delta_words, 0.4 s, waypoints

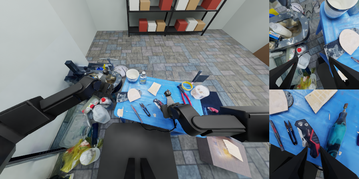R 191 482 134, -9 94 34, 97 1 23, 34. L -195 469 286, 17 91 39, 92 0 -40, 86. Base. Camera 568, 0 87 50, 100 0 0

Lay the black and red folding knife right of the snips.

R left 22 down 29 ccw 3 tipright 1 close 34 L right 0 tipaway 0 open 1 B500500500
